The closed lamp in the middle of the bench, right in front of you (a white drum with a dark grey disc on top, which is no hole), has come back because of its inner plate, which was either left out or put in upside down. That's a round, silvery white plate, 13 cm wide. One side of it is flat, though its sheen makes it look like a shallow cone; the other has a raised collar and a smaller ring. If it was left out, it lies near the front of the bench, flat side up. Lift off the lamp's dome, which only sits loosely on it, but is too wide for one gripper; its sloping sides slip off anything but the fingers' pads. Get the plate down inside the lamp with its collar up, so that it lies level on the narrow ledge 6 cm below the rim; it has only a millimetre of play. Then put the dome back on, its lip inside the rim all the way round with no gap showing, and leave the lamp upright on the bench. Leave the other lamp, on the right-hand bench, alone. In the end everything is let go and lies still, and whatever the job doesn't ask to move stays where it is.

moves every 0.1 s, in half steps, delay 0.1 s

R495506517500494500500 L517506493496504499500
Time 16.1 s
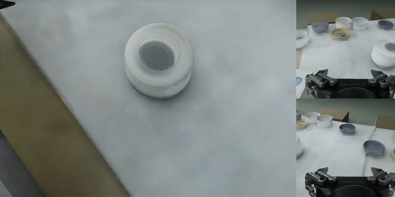C571 R542684246547558567583497445104e424646159 L436688373574559533541498409104e332650272

R488510535500488500500 L533510487491510498500
R476520572500476500500e563498462 L572522473484520494500e478512588
R467528600501466501500e594504458 L599532465478526491500e483522619
R457536620500460503500 L615542458475532491500
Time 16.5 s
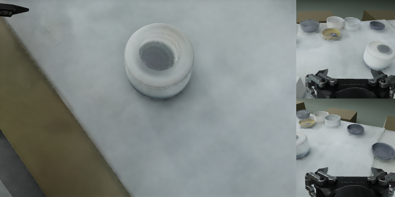C571 R538687256538558572589497455104e432647156 L446691369578558521533489406104e331653282

R457538626500458503500 L622542456473532492500
R455538629500458503500 L625542456471532490500
R457540626499458501500 L622540459472532489500e549532643
R458538628501458501500e651538536 L595534469478526491500e538512625
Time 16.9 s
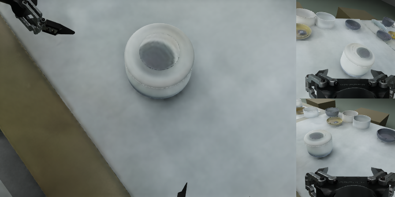C571 R529694281515558580599498483104e457654154 L470699359584554491509469405104e337662307

R460538628501458501500e650538554 L566532481486520498500
R460540625499456501500 L536520487493510499500
R462538627499456501500 L517508496
R467536621500460500500 L503504500e485474535
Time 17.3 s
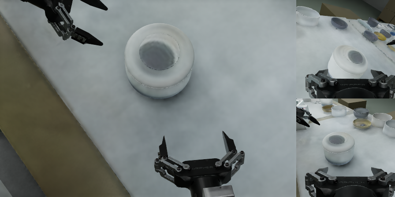C571 R520702307489558580599499514104e485662166 L482703355584550477498461408104e343663323

R468536614500464500500 Le478466545
R478528582500474500500 L496508499
R488518556500482500500 L497506495
R496512526499492501500 Le491484519
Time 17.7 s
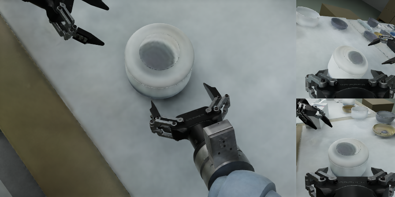C571 R514707327471558576593499536104e500668185 L483703355584550477497461408104e341659328

R502504510 Le490480523
L499504499
hold
hold
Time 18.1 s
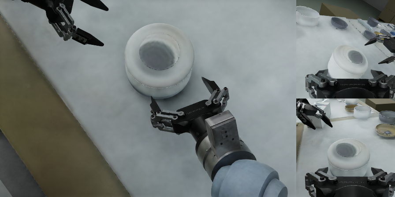C571 R514708329469558575592500538104e502669188 L482703355583550477497461408104e340658329

hold
hold
hold
hold
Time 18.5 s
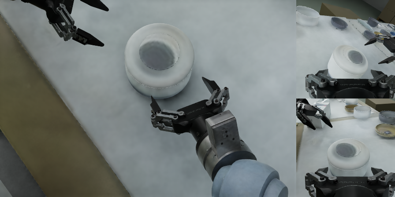C571 R514708329469558575592500538104e502669189 L483704355584550477498461408104e340658330

hold
R494512513 L532510497
R490524526 L563522492
R485534538 L590528489e566534540
R488538540 L600534490e576532547
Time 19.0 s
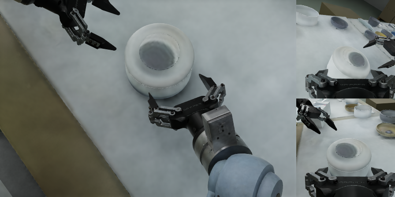C571 R512711332469558575592500538104e501670191 L491707354584550477498461408104e345661332

R490524526 L563522492
R496510510 L528506496
R496500507 L509500487e498488520
R489500512 L510500468e494486519
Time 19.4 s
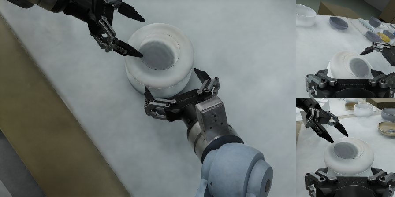C571 R511715337469558575592500538104e500672195 L501710352584550477498461408104e353665337

R485494514 L507496456
R485486514 L509490454
R482478514 L507486450496504499500e494488513
R482470514 L507480447493506496500e494480524
